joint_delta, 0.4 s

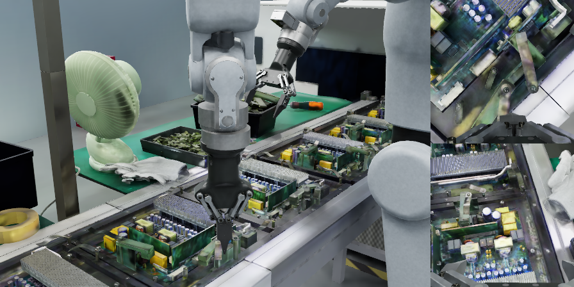R joints -132 -57 74 114 87 -19 -10, 396 17 158, 10 56 -82, 98 -18 1, 102. L joints 101 43 3 -128 -84 13 -1, 188 404 40, 0 -1 -100, -70 -71 1, 0. Camera -253 948 449, 61 -73 -31, -76 -64 0

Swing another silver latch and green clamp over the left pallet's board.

R500500500500500500500501 L516488431555484547539500
